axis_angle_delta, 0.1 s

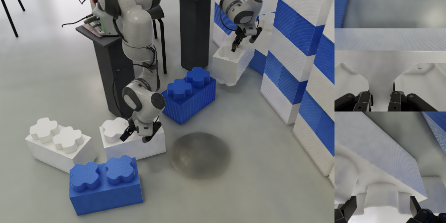R 261 -512 192, -54 -17 -83, 29 -96 0, 88. L 244 330 253, -27 -3 -96, 26 -96 -5, 26. Camera 1220 -1088 1367, -54 48 -69, 69 72 -5

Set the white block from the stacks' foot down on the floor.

right position: 2.9 2.6 8.1; rotation: 0.45 0.42 -0.79 4.1; gripper: 8.8
left position: -1.1 0.6 10.4; rotation: -0.98 0.20 -0.02 6.8; gripper: 0.0
